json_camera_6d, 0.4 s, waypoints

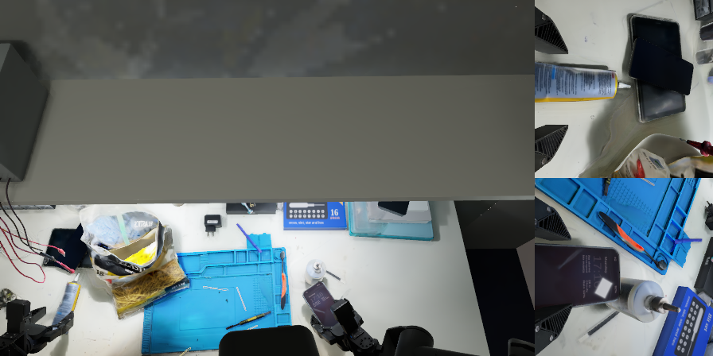R 172 383 1186, -33 -13 93, 85 -48 23, 75. L -608 393 1191, 9 -18 98, 99 13 -7, 80. Camera 1296, -1 -45 -89
{"right": {"position": [0.172, 0.383, 1.186], "rotation": [-0.413, -0.869, -0.271, 0.847, -0.476, 0.235], "gripper": 0.075}, "left": {"position": [-0.608, 0.393, 1.191], "rotation": [0.115, -0.976, -0.186, 0.989, 0.129, -0.068], "gripper": 0.080}}

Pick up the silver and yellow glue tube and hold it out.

{"right": {"position": [0.105, 0.399, 1.179], "rotation": [-0.554, -0.766, -0.327, 0.700, -0.641, 0.316], "gripper": 0.058}, "left": {"position": [-0.618, 0.402, 1.233], "rotation": [0.124, -0.973, -0.197, 0.987, 0.142, -0.081], "gripper": 0.080}}
